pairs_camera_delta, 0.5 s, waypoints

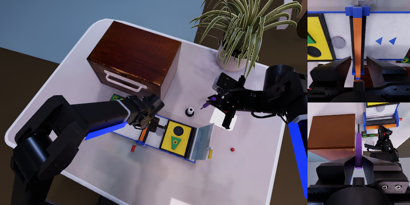R 184 -6 536, -64 -4 77, -46 82 -34, 13. L -30 89 725, 9 20 97, -94 -31 15, 34. Camera 803, -2 -39 -92

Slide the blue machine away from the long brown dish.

R: position x=+0 y=+0 z=+0 rotation rx=-0.1 ry=+0.0 rz=+0.0 grip=-13 | L: position x=-1 y=+3 z=+5 rotation rx=-0.2 ry=-0.2 rz=+0.1 grip=-34
